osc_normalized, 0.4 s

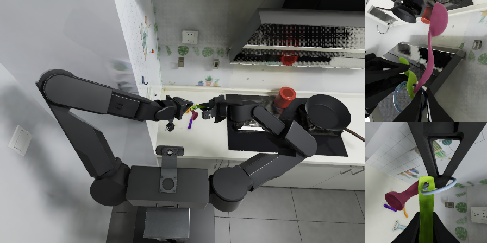R 335 -114 519, 44 73 -52, 65 14 75, 15. L 337 -60 530, 51 -76 -40, 70 64 -34, 6. Camera -185 -45 1271, 51 1 -86, 5 -100 1

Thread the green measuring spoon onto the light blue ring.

[-0.009, 0.013, -0.018, 0.147, -0.304, -0.166, 1.00, 0.001, 0.000, 0.002, 0.000, 0.000, 0.000, 1.00]
